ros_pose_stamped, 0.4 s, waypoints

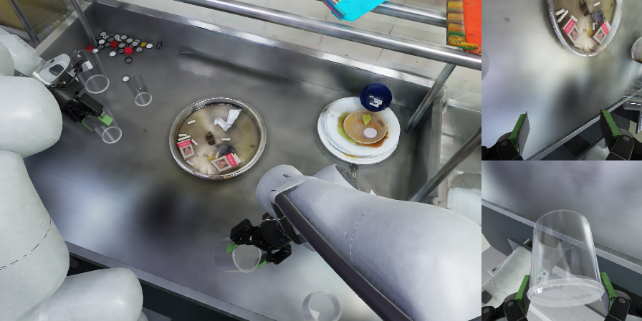R 257 75 119, -41 50 -77, 1 -84 -55, 82. L 458 568 198, 7 -60 -80, -4 -80 60, 88. Camera 1 -10 974, 51 18 -84, 33 -94 0
right_pose: {position: {x: 0.2570, y: 0.0745, z: 0.1189}, orientation: {x: -0.938, y: -0.063, z: 0.198, w: 0.279}}
right_gripper: {position: 0.0823}
left_pose: {position: {x: 0.4581, y: 0.5680, z: 0.1978}, orientation: {x: 0.947, y: -0.007, z: 0.040, w: 0.317}}
left_gripper: {position: 0.0876}

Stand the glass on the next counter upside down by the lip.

right_pose: {position: {x: 0.2264, y: -0.0043, z: 0.0863}, orientation: {x: -0.979, y: -0.017, z: 0.193, w: 0.071}}
right_gripper: {position: 0.0415}
left_pose: {position: {x: 0.5158, y: 0.6511, z: 0.1869}, orientation: {x: 0.996, y: -0.002, z: 0.047, w: 0.074}}
